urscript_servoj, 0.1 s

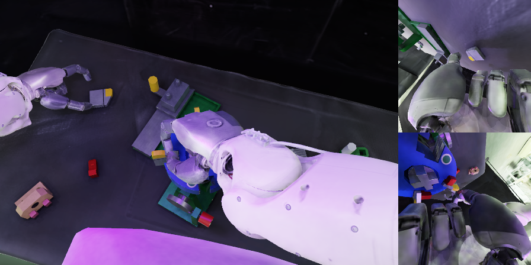R joints 137 -15 -46 117 -35 -23 -18, 363 104 252, -11 50 -86, -98 -22 0, 0, tips -36 -93 188, -35 -95 192, -21 -75 99, -2 -79 92, 15 -87 82. L joints 97 -48 -64 59 -33 -16 23, 533 388 50, 16 -50 -85, 92 39 -5, 69, tips -57 59 200, -56 141 201, -20 75 102, 0 77 96, 19 83 84. Camera 187 3 796, 38 9 -92, 24 -97 0
servoj([2.3892, -0.2697, -0.8077, 2.0400, -0.6085, -0.4067, -0.3062]) # right
rq_move(255) # right
set_thumb([-0.036, -0.093, 0.188]) # right
set_index([-0.035, -0.095, 0.192]) # right
set_middle([-0.021, -0.075, 0.099]) # right
set_ring([-0.002, -0.079, 0.092]) # right
set_little([0.015, -0.087, 0.082]) # right
servoj([1.6961, -0.8344, -1.1144, 1.0340, -0.5699, -0.2822, 0.4096]) # left
rq_move(71) # left
set_thumb([-0.057, 0.059, 0.200]) # left
set_index([-0.056, 0.141, 0.201]) # left
set_middle([-0.020, 0.075, 0.102]) # left
set_ring([0.000, 0.077, 0.096]) # left
set_little([0.019, 0.083, 0.084]) # left

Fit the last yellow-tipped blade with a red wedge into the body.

set_thumb([-0.036, -0.092, 0.188]) # right
set_index([-0.035, -0.095, 0.191]) # right
servoj([1.6778, -0.8234, -1.1094, 1.0128, -0.5688, -0.2892, 0.4181]) # left
rq_move(65) # left
set_index([-0.056, 0.140, 0.201]) # left
set_ring([0.000, 0.077, 0.095]) # left
